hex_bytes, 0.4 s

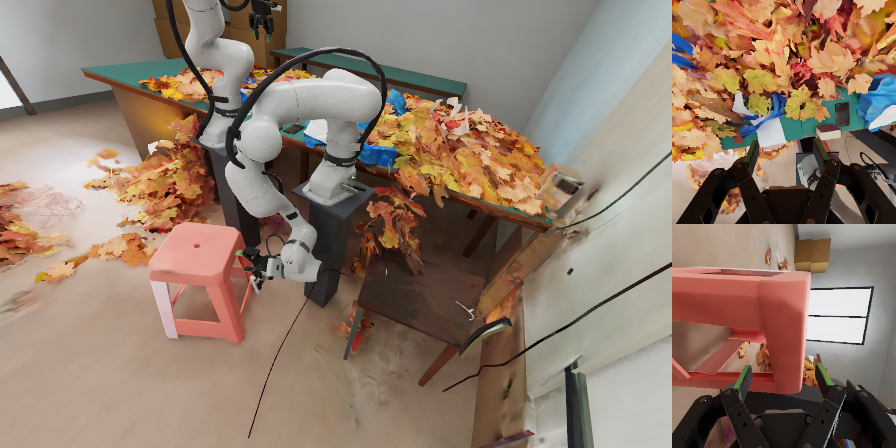R -290 828 671, -94 24 25, -24 -97 4, 86. L -357 190 1608, 5 100 7, 83 0 -55, 77. Camera 832, 8 65 75, 99 -12 0

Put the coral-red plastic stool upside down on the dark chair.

8037FA7FE7FF817807000800800800800800800198
